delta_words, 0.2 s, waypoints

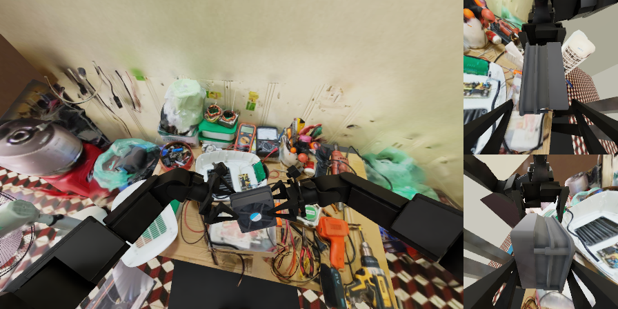R 116 520 150, -95 24 -19, -4 52 86, 66. L 11 512 148, 87 45 -20, 6 -50 -87, 95. Base. Camera 720, 1 85 53, 100 -1 0

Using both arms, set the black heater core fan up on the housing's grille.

R up 1 away 2 tipaway 0 close 40 L right 1 up 3 tipnear 1 tipright 1 open 5 B500500499
